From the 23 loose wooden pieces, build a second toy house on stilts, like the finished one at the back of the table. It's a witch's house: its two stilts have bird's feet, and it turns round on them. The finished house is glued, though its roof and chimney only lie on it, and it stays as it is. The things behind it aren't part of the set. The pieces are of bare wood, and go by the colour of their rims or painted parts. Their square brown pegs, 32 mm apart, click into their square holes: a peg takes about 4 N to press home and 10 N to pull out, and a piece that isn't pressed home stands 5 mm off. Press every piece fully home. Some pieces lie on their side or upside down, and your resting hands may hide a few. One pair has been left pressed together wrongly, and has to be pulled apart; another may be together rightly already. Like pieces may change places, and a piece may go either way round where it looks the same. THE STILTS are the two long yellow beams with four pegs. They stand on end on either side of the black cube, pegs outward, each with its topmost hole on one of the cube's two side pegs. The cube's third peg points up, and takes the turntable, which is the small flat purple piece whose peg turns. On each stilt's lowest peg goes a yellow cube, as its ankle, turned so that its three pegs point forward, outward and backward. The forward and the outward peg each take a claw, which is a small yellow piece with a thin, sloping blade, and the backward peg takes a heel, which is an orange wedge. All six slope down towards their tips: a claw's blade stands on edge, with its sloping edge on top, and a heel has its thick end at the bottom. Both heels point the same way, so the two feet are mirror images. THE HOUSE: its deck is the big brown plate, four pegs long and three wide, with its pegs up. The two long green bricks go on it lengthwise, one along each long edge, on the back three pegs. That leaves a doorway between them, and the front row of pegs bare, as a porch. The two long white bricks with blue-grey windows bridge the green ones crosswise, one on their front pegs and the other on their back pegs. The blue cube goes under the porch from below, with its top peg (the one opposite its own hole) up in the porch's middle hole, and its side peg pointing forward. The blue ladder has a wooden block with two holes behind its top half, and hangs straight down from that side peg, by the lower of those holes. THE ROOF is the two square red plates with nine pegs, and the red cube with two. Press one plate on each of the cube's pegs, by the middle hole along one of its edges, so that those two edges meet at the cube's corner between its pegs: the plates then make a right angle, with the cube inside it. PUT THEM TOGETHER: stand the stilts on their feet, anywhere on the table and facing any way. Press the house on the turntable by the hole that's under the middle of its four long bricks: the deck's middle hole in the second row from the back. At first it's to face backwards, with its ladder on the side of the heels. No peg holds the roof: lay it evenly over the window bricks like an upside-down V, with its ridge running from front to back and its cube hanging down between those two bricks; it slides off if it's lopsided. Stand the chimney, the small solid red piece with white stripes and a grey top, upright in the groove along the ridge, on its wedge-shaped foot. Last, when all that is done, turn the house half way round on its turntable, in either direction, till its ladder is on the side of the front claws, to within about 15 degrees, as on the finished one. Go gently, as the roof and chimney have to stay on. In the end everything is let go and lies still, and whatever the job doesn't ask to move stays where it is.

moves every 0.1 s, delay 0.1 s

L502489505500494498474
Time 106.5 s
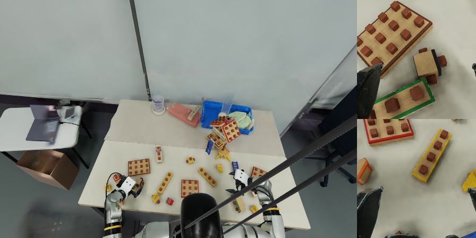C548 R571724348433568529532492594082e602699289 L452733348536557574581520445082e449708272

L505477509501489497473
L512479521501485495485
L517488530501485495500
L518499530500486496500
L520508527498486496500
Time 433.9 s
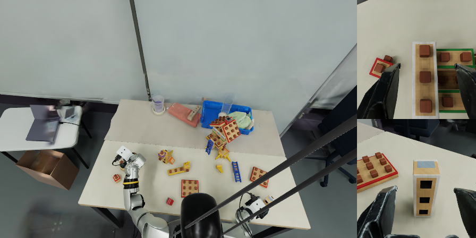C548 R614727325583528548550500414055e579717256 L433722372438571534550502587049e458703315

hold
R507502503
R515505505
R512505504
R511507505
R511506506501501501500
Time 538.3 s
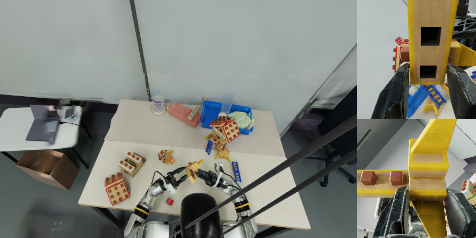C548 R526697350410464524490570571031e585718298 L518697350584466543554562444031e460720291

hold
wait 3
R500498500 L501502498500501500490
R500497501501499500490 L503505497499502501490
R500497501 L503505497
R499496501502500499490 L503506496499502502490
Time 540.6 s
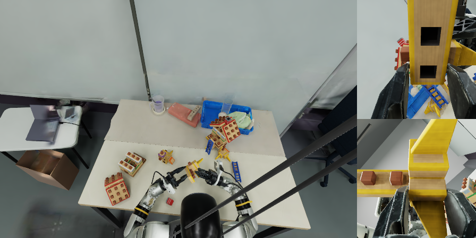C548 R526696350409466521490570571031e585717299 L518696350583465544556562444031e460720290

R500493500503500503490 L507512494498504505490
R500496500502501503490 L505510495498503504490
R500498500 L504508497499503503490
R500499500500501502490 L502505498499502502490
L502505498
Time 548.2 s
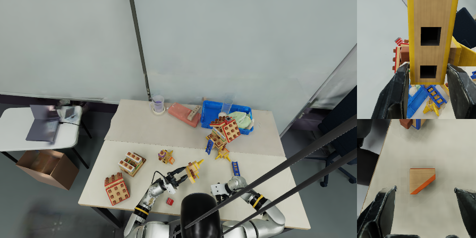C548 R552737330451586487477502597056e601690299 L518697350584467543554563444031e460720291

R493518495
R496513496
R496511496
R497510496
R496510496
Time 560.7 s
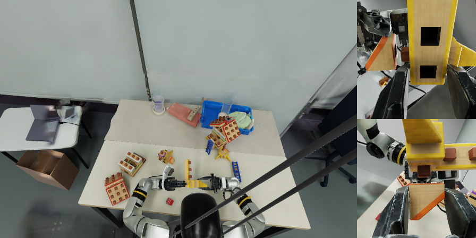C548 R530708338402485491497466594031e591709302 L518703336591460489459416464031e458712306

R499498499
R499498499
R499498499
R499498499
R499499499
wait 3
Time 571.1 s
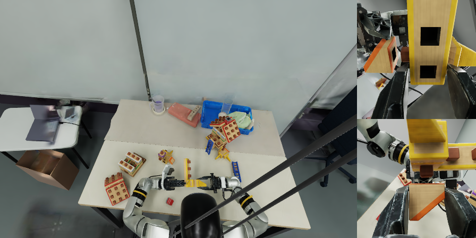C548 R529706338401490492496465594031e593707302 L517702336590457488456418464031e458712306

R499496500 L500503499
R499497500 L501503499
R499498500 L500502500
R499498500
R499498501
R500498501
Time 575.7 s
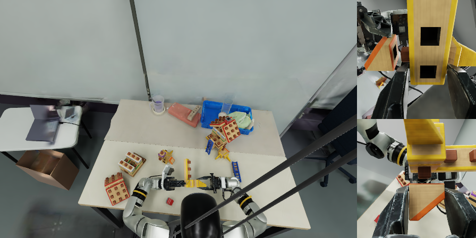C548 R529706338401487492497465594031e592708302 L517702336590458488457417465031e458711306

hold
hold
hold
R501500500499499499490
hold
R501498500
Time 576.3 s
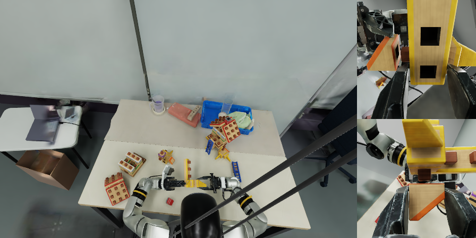C548 R529706338401488492496466594031e593708302 L517702336590458488457417465031e458711306

hold
R500498500
R499498500
R499497500
R499497500
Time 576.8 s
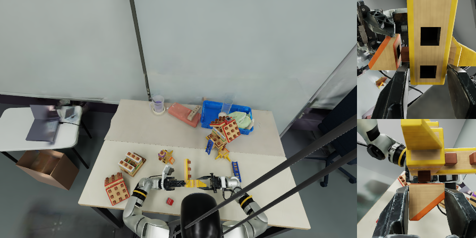C548 R529706338401488491496466594031e593707302 L517702336590458488457417465031e458711306

R499497499
R499496499
R498496499
R498496499
R499497499
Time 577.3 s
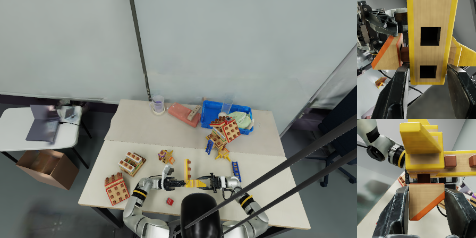C548 R529705337401488491496467594031e593707302 L517702336590457488456417465031e458711306

R499498499
R499498499
R499498499
R499498499
R499498500
hold
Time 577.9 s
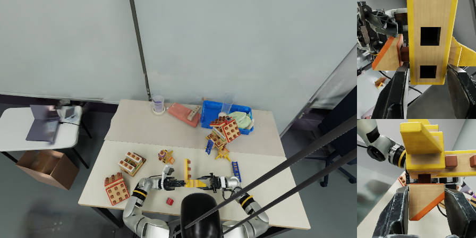C548 R528704337401488491496467594031e594706302 L517702336589457488456418465031e458712306

hold
hold
hold
R500500500
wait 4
R502504501
R504507502500501499490
R505509503
R505510503
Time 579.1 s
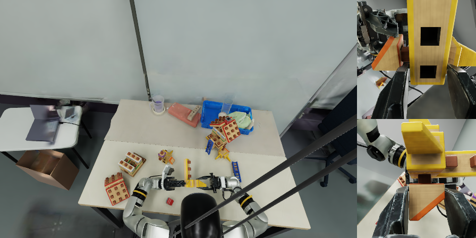C548 R529705338401488491496466594031e593707302 L517702336590458488457417465031e458712306

R505510503499502499490 L499498499
R504508503 L499497499
R503507501 L499497499
R502506501 L499497499
R501507501 L499498500
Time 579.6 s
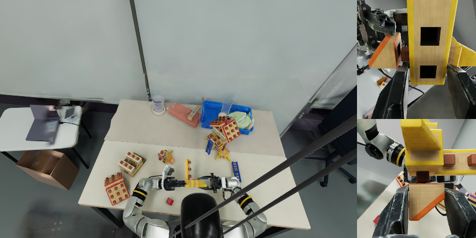C548 R529706338401487492497464593031e592708302 L517703336590459488458417465031e458712306

R500506500
R499504500
R498501499
R498499498
R499500498
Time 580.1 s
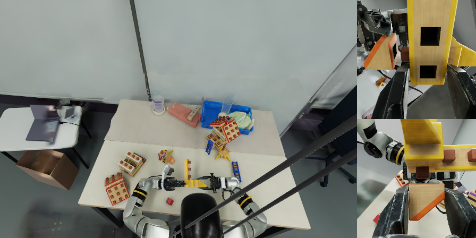C548 R529707338401487493498465594031e592708302 L517702336590458488457417465031e458712306

R500501498
R500502499
R500502499
R500502499
R500502499
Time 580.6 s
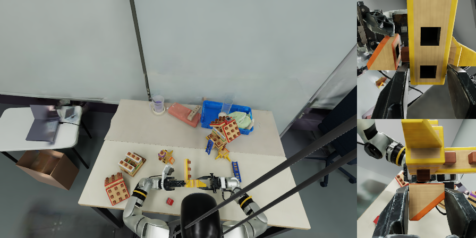C548 R529706338401487493498465594031e593708302 L517702336590458488457417465031e458712306

R500502499
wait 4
R499500500501499501490
R497501500501498502490
R497501500
hold
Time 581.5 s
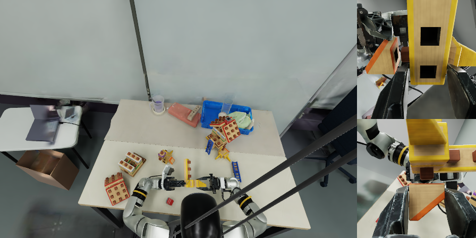C548 R528707338401487492497466594031e592708302 L517702336590458488457417465031e458712306

hold
hold
hold
hold
hold
hold
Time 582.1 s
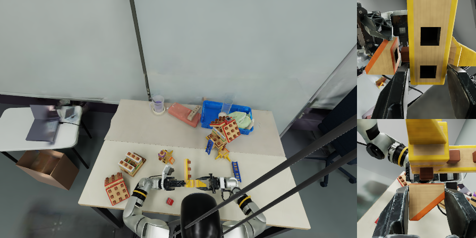C548 R528707338401487491496465594031e592709302 L517702336590458488457417465031e458712306

R499498500501501501490
R498497500
R498497499
R499497498
R499497498
R499498499
R499498499
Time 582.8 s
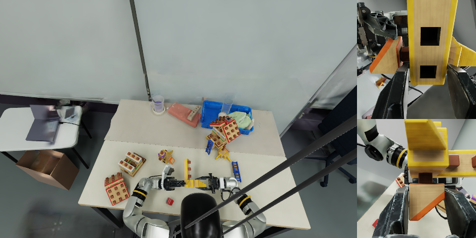C548 R527706338401486492497464593031e592708302 L517702336590458488456417465031e458712306

R499497499
R499496498
R498496498
R498496498
R499497498
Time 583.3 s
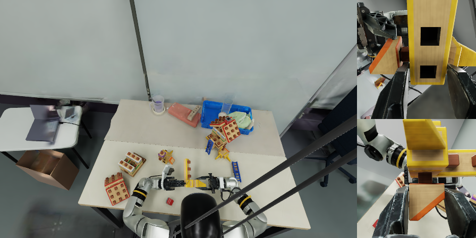C548 R527705338401487492497465594031e592708302 L517702336589457487455418465031e458711306

R499497498
R499498498
R499498498
R500500500500500500490
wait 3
R502503501
R503506502
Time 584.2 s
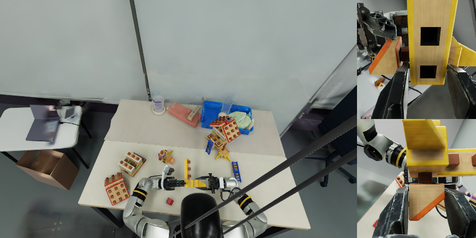C548 R527705338401487493498465594031e592708302 L517702336590457488456417465031e458711306

R504508504499500500490
R505508504
R505506505 L499498499
R503504504 L498497498
R502503504 L499497499
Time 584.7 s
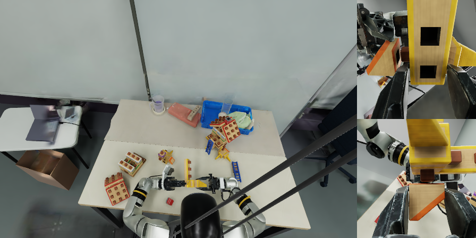C548 R528708338401487492497465594031e591709302 L518703337591459488458416465031e458711306

R502502503 L499498499
R502502503 L499498499
R502500502 L500498499
R501498502
R500497501
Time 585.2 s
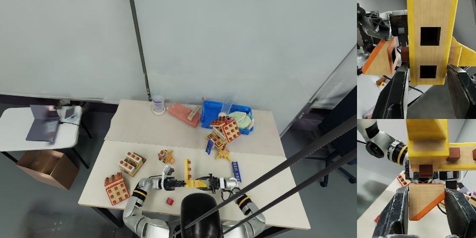C548 R528708338401487492497465594031e591709302 L517702336590458488457417465031e458712306

R499497500
hold
hold
hold
R501501502
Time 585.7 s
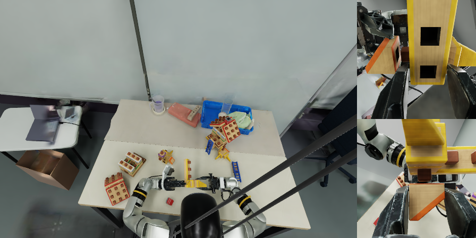C548 R528707338401486492497465594031e592709302 L517702336590458488457417465031e458712306

hold
hold
hold
R500500501500499500490
R500499502500497501490
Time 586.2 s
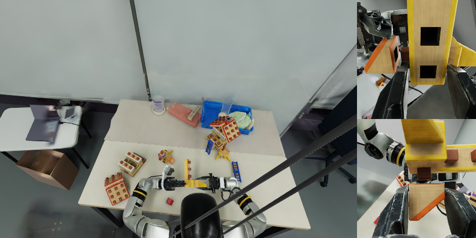C548 R528707338401487492497466594031e592708302 L517702336590458488457417465031e458712306

R499499501500497501490
hold
R499500499
R499499499
R498498498
R498497498
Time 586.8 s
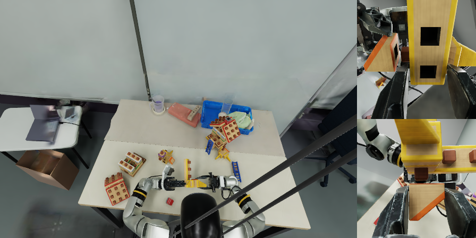C548 R528706339401486490495466594031e591709303 L517702336590458488457417465031e458712306

R498496498
R498497498
R498497498
R498497498
R498497498
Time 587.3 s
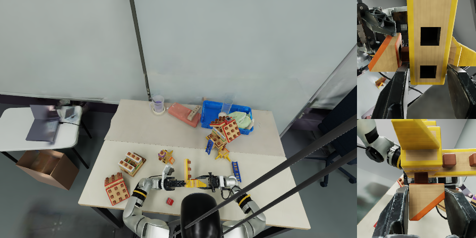C548 R527705338401486490495467594031e592708303 L517702336590458488456417465031e458712306

R498498498
R499499498
R499499498
R499499498
R499499498
R499499498
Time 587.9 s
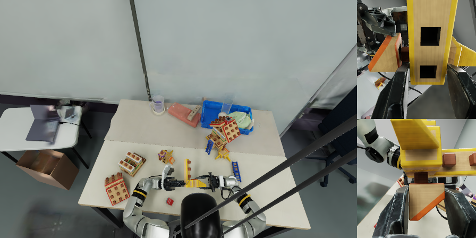C548 R527705338401486490495467594031e592708303 L517702336590457488456417465031e458712306

R499499499
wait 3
R501502501
R503505502501501500490
R504507504501502499490
R504507504500502498490
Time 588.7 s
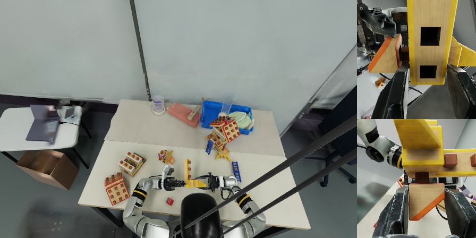C548 R527705338401486490495465594031e591708303 L517702336590458488456417465031e458712306

R504509503
R505510503
R505511503 L499498500
R505509503498502499490 L499498500
R504506503498502499490 L499498500
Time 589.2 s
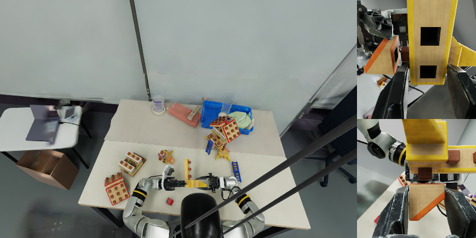C548 R528707338401487489495464593031e591709303 L517703336590459488457417465031e458712306

R503505503498502499490
R503504503498502499490
R503504503498502499490
R503504503498502499490
R502503503
R501502502
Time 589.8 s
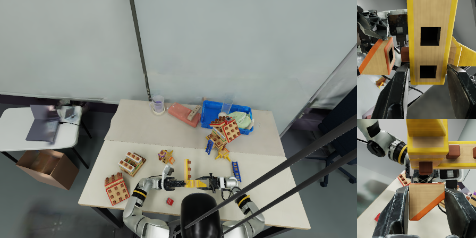C548 R528708338401487490496465593031e591709303 L517702336590458488457417465031e458712306

hold
hold
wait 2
R498496499500499502490
R497492497500498504490
R497492497500498504490
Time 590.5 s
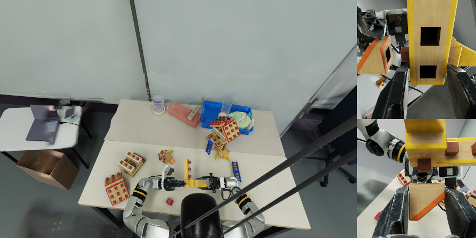C548 R529709339401487491496466594031e591709303 L517702336590458488457417465031e458712306

R498493498501498504490
R498496499
R499497499
R499497500
R499497500
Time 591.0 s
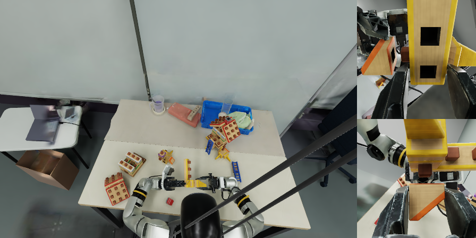C548 R528708338402484490496466594031e590710303 L517702336590458488457417465031e458712306

R499497500
hold
hold
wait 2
R499499499500502500490
R499499499501504500490
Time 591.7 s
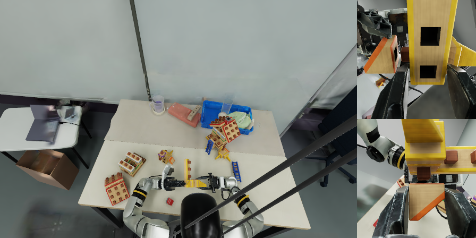C548 R528707338402483490496465594031e590710303 L517702336590458488457417465031e458712306

R499499498501504500490
R499499498
R499499498
hold
R499500499
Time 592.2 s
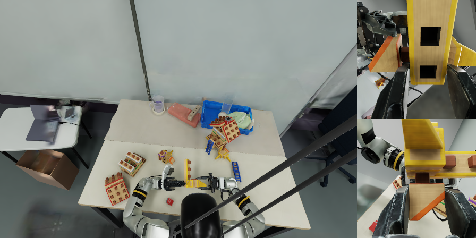C548 R527705338402482493500464593031e591710302 L517702336590458488456417465031e458712306

R499500499
R498499498
R498498498
R498498497
R498498497 L501502500
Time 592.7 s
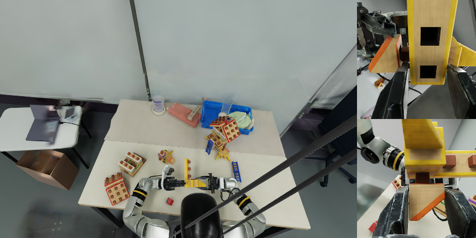C548 R527705338402483494500464593031e592709302 L517702336589457488455418465031e458712306

R498498497 L501502500
R498498497 L501502500
R500500500500500500490 L501502500
L501502500
L501502500
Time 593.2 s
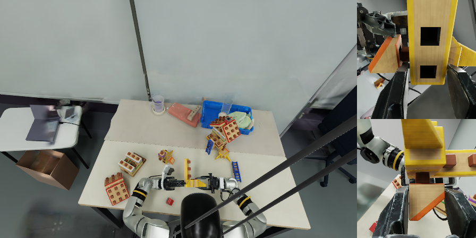C548 R527705338401484495501465594031e592709302 L517702336589457488455418465031e458711306

hold
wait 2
R501502501500499499490
R503505502500498498490
R504507503499498497490
R504507503499498497490
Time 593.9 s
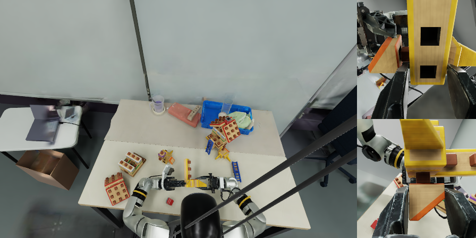C548 R527706338401485493498465594031e592709302 L517702336590459488457417465031e458712306

R503505503 L499498499
R502504502 L498497499
R502504501 L498497500
R501503501 L499498500
R501502500
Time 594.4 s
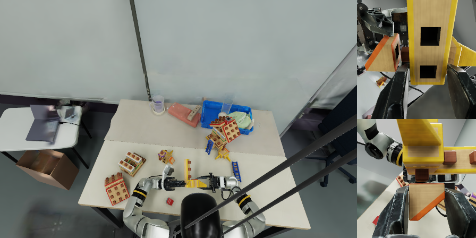C548 R528707339401487491496465593031e591709303 L517702336590459488457417465031e458712306

R500501499
R499500499
R498500498
R499501499
R500503499
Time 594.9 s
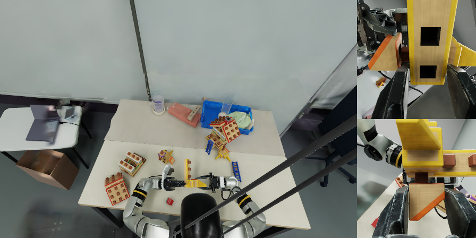C548 R528705338401486492497464593031e592708303 L517702336590458488457417465031e458712306

R500503499
R500503499
R500504499
R500503499
R501503500
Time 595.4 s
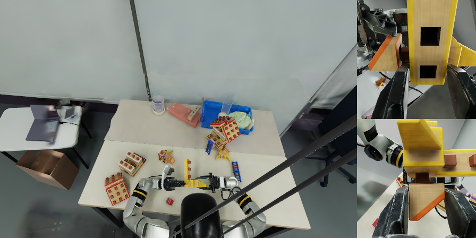C548 R527706338401487492497465594031e592708303 L517702336590458488456417465031e458712306

hold
hold
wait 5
R499501500499498500490
R499501500498497501490
R499501500499498501490
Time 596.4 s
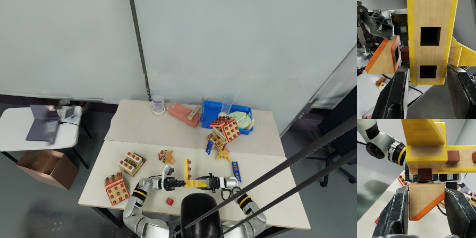C548 R528707338401488491495466594031e592708303 L517702336590458488457417465031e458712306

R499499500
R498499500
R498499500
R498499500
hold
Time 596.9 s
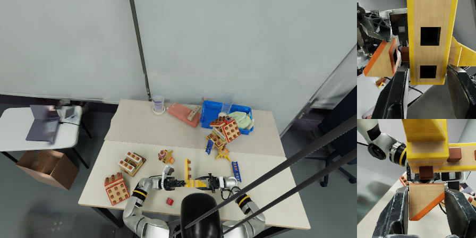C548 R527707338401487490494467594031e591709303 L517702336590458488457417465031e458712306

R499498500
R498498500
R498497499
R498496498
R498495498
R498496498
R498497498
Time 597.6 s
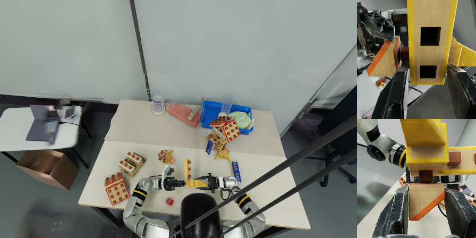C548 R527706338401487490495467594031e591709303 L517702336590458488457417465031e458712306

R498497498
R498497498
R499498499
R499498499
R499498499
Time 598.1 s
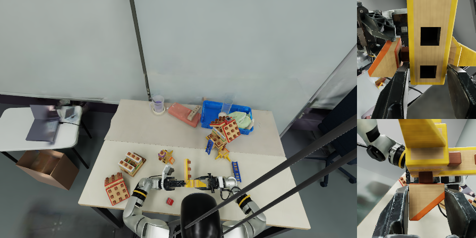C548 R526706338401487490495467594031e592708303 L517702336590458488456417465031e458712306

R499498499
R499498499
R499498499
R499498499
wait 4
R502503501
R503506502501501501490
R504508504
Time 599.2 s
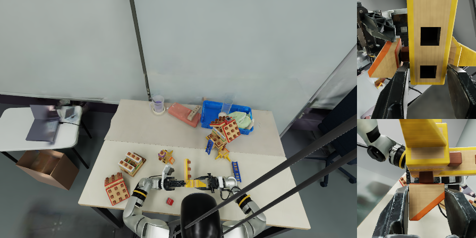C548 R526706337401487490495467594031e592708303 L517702336590457488456417465031e458712306

R505508504501503500490
R504507503
R503506503 L499498499
R504505503 L499498499
R504504504 L499498499
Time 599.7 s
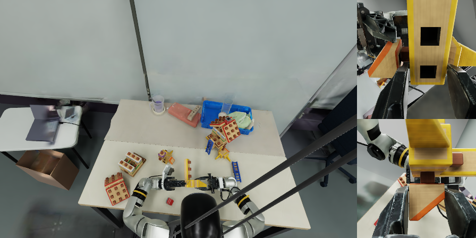C548 R527707338402486490495464593031e591709303 L518703337590459488458417465031e458712306

R505502503 L499498499
R505501503
R503499502
R502499502497502500490
R502501502497502500490
